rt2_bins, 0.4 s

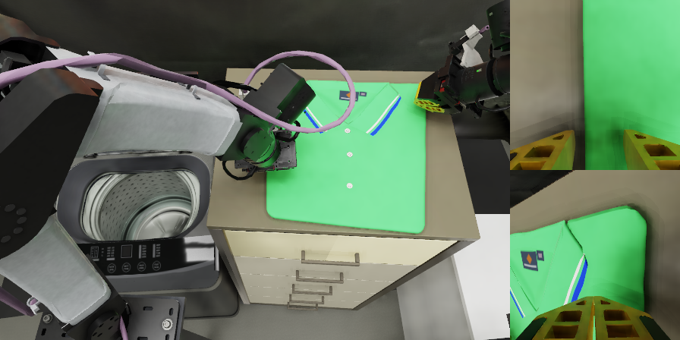R 404 -160 36, 31 53 -79, -14 -79 -59, 0. L 286 113 18, 39 -14 -91, 3 -99 17, 32. Camera -38 103 573, 47 6 -88, 5 -100 -4

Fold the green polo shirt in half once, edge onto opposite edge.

0 128 128 128 128 128 128 255 128 128 128 127 128 128 255
